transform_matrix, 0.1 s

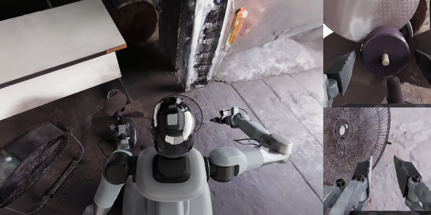R 479 -370 212, 39 40 -83, -4 -89 -45, 28. L 396 321 444, 97 25 -6, 23 -94 -26, 75. Camera -190 41 1591, 50 -1 -87, -1 -100 0
right matrix: 0.922 -0.044 0.385 0.479 -0.210 -0.892 0.401 -0.370 0.326 -0.450 -0.831 0.212; gripper: 0.028
left matrix: 0.121 0.231 0.965 0.396 -0.240 -0.937 0.255 0.321 0.963 -0.263 -0.058 0.444; gripper: 0.075

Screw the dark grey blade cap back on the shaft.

right matrix: 0.922 -0.044 0.386 0.479 -0.210 -0.892 0.401 -0.370 0.326 -0.450 -0.831 0.212
left matrix: 0.121 0.232 0.965 0.396 -0.240 -0.936 0.255 0.322 0.963 -0.263 -0.057 0.443; gripper: 0.076
